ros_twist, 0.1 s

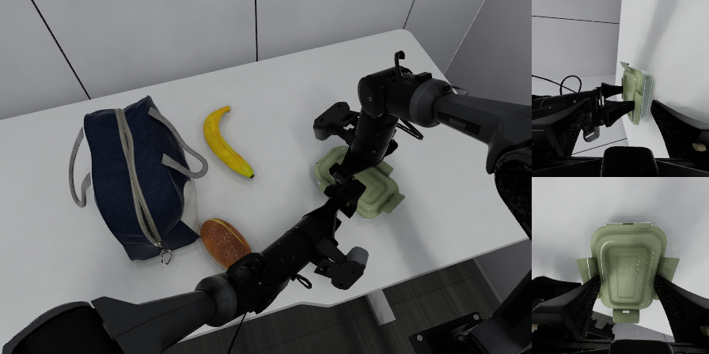R 329 -278 64, -2 1 -100, 46 -89 -1, 84. L 260 -217 96, 45 -86 -26, -7 26 -96, 100. Camera 30 -6 671, 49 -15 -86, -29 -96 0

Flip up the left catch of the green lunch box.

right_twist: {linear: {x: 0.015, y: 0.003, z: -0.003}, angular: {x: 0.09, y: -0.05, z: 1.26}}
right_gripper: {position: 0.080}
left_twist: {linear: {x: 0.024, y: 0.060, z: -0.058}, angular: {x: -0.35, y: 0.96, z: 0.31}}
left_gripper: {position: 0.100}
